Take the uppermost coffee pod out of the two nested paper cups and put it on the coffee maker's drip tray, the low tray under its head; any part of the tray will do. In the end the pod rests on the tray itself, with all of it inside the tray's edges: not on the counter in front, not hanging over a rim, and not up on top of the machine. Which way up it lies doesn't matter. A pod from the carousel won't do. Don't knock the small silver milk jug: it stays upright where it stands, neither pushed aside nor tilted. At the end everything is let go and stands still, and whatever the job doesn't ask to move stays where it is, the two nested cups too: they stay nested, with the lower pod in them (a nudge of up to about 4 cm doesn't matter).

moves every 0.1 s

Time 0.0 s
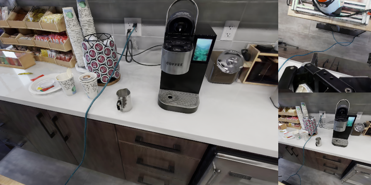C537 R341516340518593468402521504088e351459246

R508503504501499501466
R516506507502497501466
R536514515504493504469
R553520522507489505479
R569527527510484508488
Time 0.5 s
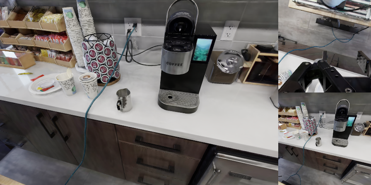C537 R350519346517595473401517499055e353458246

R578530529512481510500
R582532528515477512500
R582532527517474513500
R580531526519472513500
R577530525519472513500
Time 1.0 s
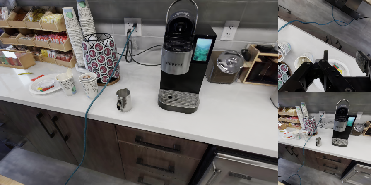C537 R379530360504600494404502473054e359458246

R574529525519471513500
R572528526519471513500
R571529530519471514500
R569530535519471515500
R571532539518472515500
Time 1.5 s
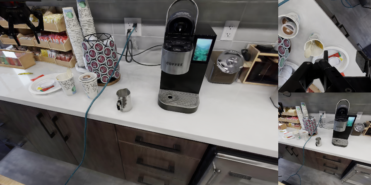C537 R407541368483597516420496441054e369457251

R575532542517472514500
R577535546516474512500
R579540548515476509500
R572546547511479506500
R565551545508482503500
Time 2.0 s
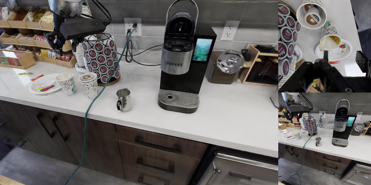C537 R431554381459587529439498420054e377457282

R551552540503487500500
R540552534500491499500
R527542525499494499500
R518529519500496500500
R511513512501497500500
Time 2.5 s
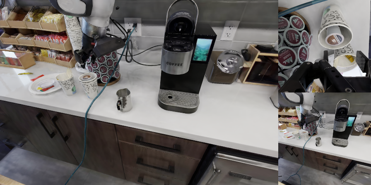C537 R442572390458588525446498416054e378467312

R506501508503498501500
R503494505503498501500
R501492504503499502500
R501493504503499502500
R500494503503499502500
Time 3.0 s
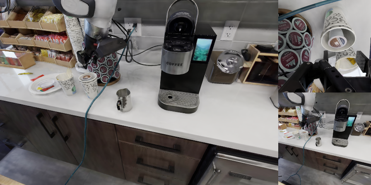C537 R443572391459588524447499415054e378468314

R500495503503499502500
R499496503503499502500
R499496503503499502500
R499496503503499502500
R499496503503499502500
R499496503503499502500
R500496503
R500496502
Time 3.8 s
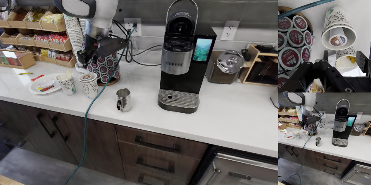C537 R443572391457587526448500415054e379468314

R500497502
R499498501
R499499501
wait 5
R496506500
R492513500
R487526501
R483537501
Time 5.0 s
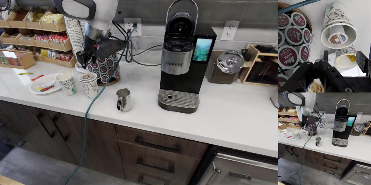C537 R441574392456586526448500414054e379468315

R484541503
R486541504
R490533504
R494526503500502498500
R498517501500502497500
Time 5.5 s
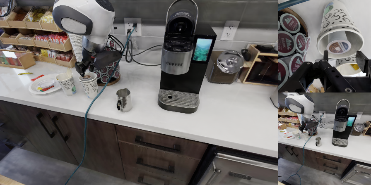C537 R435585394455585526448499414054e378471318

R501510499500502497500
R502506498
R502504498
R501504498
R501504498
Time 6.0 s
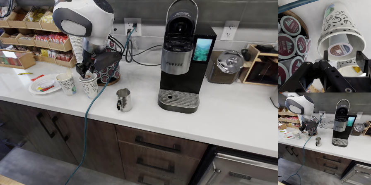C537 R436586395456586526448499415054e378471319

R500504498
R499503498
R499503498
R499503498
R499502498
R499502499
R498501499
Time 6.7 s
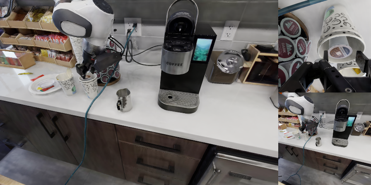C537 R436587394457586526447499415054e378471319

R498501499
R498501499
R498500499
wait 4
R498500499
R498499499
R499498499
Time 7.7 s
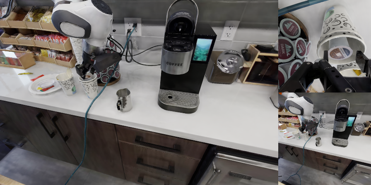C537 R436588394458587526447500415054e378471319

R499497499
R500497499
R500497499
R498500500
R496503501
R494506502
R493509503
R494510503
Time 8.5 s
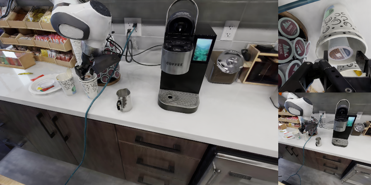C537 R434590395458587527447500415054e378471319

R495511503
R496511503
R498512503
R499510502
R501508501
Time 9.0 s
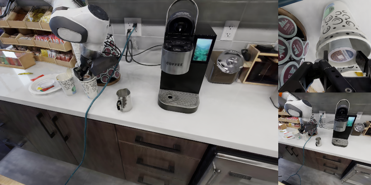C537 R432592396457586527447501415054e377471319

R503506501
R503506500
R503506500
R503506500
R503506500
R503506500
R503506500
R503505500
R503504500
R502503500
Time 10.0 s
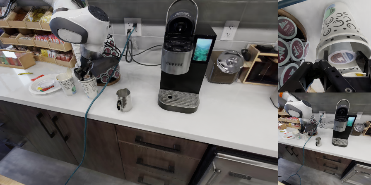C537 R432593396458586527447501415054e377472320

R502503500
R502503500
R502503500
R502502500
R502502500
R501502500
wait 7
R499500500500500501460
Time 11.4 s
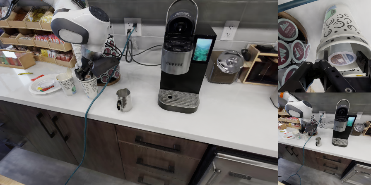C537 R433593396458587527447501415052e378472321

R499500500500500501460
R499499500500500501460
R499499499500500501460
R499499499500500501460
R500500500
hold
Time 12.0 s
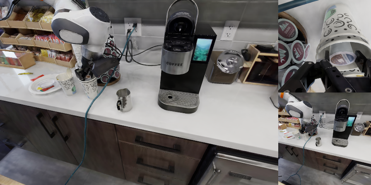C537 R433594396458587527447500415050e378472321

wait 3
R500493499
R501486499
R502471498
R504457497
R508436494501504499490
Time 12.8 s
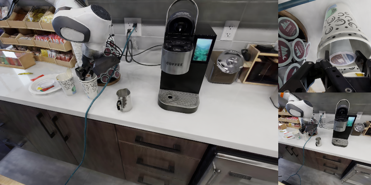C537 R434591396457587526448500415050e378472320

R512418491501508500490
R531421479503516501490
R548431468505522502490
R565455456505528503490
R574475450505531504490
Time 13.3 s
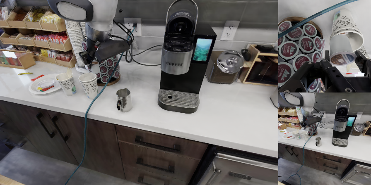C537 R452572389465586537431504427050e381466309

R576489452506534505490
R577496457507536505490
R580503462507538504490
R583507466506539503490
R586510469506539503490
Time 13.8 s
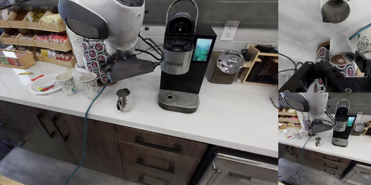C537 R481573373481580557407504464050e390469308

R590511472505538503490
R593513476505537502490
R595515478505535502490
R592517482504531502490
R589518484503527502490
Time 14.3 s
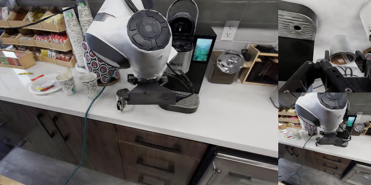C537 R513582362505575566400502506050e403479312

R578515489502521501490
R570511492502516501490
R555504497501511500490
R544498500501507499490
R529491503501504499490
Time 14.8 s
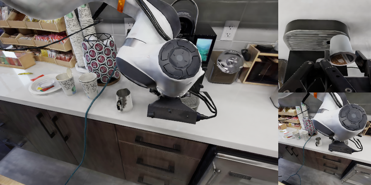C537 R532590357514575565402500521050e415491314

R519487505501503499490
R511484506
R507483506
R506482506
R506483505
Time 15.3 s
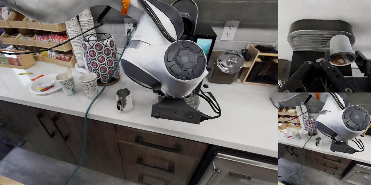C537 R535591358514575565402500521050e417494314

R505483504
R505484504
R505484504
R505484504
R505484504
R505484504
R504485503
R502488501
R500491499
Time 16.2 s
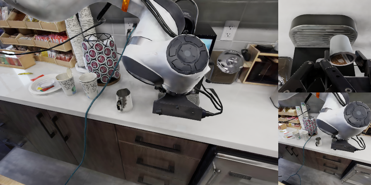C537 R536588359515574565403500522050e417494314

R499493498
R499494498
R498495498
R498495498
R498496498
R498496498
R498496498
R498496498
R498496498
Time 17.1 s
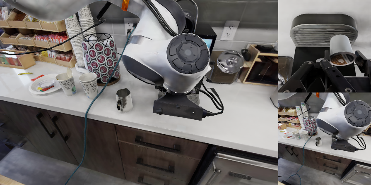C537 R537588359515574565403500523050e417494314

R498496498
R497497498
R497499498
R497501498
R497502498
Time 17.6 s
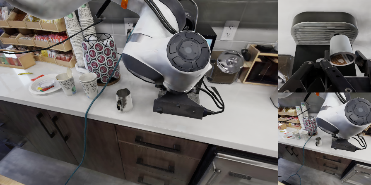C537 R537586359516574566403500523050e417494314

R497502498
R497502498
R503504500
R510506502
R525510505499502500490
R539514509499503500490
R550522515499504500490
R555531520499504500490
R548537526499504500490
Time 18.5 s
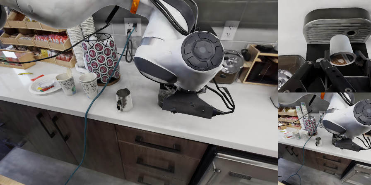C537 R548588361519574565404500529050e422501313

R540540530499503500490
R530538531
R522535530500502500490
R517529525
R513525520
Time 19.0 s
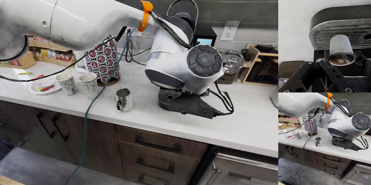C537 R555597369522575563405500532050e428515314

R509518513
R507512508
R505510506
R504509506
R503510507
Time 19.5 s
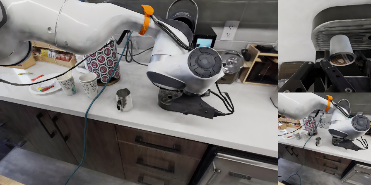C537 R557598369522575563406501533050e429518313

R502511507
R501511508
R501512507
R501512507
R501512507
R501512507
R501512507
R501511506
R502508505
R502503503
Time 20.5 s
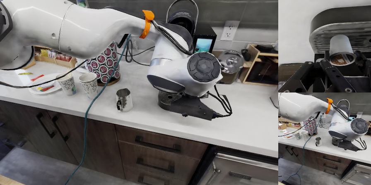C537 R557601371521574563405500532050e430520313

R502500502
hold
hold
R500499501500500500538
R499499501500500500538
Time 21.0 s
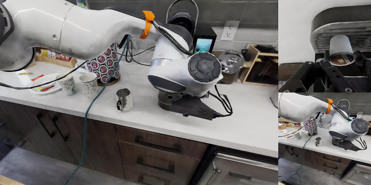C537 R557601371522574564405500532053e430521313

R499499501500500500538
R499500500500500500531
R499500500500500500522
R499499500500500500513
R498496496500500500505
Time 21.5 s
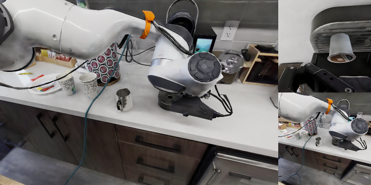C537 R557601371522574564405500532088e430520313

R496493491
R492485481
R488478472
R482469463
R476463456
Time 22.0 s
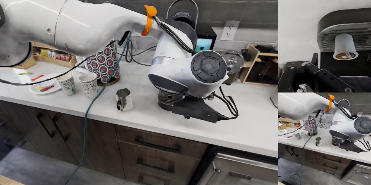C537 R559597365524574563406501534087e430516311

R471464457
R468467460500497502500
R467475469499496502500
R469482476498496502500
R472490484498496502500
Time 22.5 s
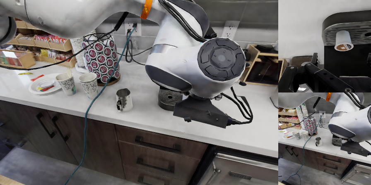C537 R556586353525573564406501535087e427504309

R475495490498496502500
R478498494498496501500
R480498495498496501500
R481498495498496501500
R483496494498497501500
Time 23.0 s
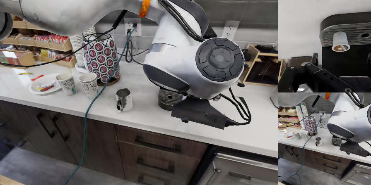C537 R554587353524573564406500535087e426502309

R483496494498497501500
R483495494498497501500
R484495494498497501500
R484496494498497501500
R484496494498497501500
R484496494498497501500
R484496494498497501500
R485496494498497501500
R487499494
R491502495
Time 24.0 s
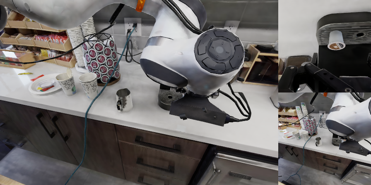C537 R552584352522574564405501532087e424500309

R494505495
R496507496
R497507496
R497506496
R498505496
R498505496
R498505496
R498505496
R498505496
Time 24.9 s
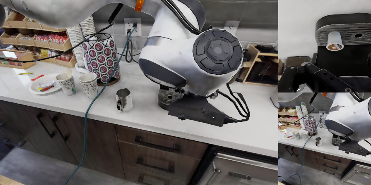C537 R551585352522574564405500532087e424499309

R498504497
R499503498
hold
hold
hold
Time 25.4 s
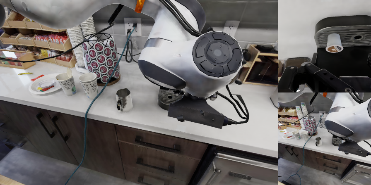C537 R550585351521574563405500532087e424499309

hold
hold
hold
hold
hold
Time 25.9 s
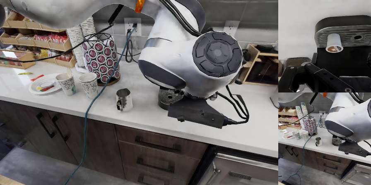C537 R550585351521574563405500532087e424499309

hold
hold
hold
hold
hold
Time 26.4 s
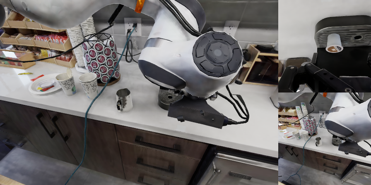C537 R550585351521574563405500532087e424499309

done
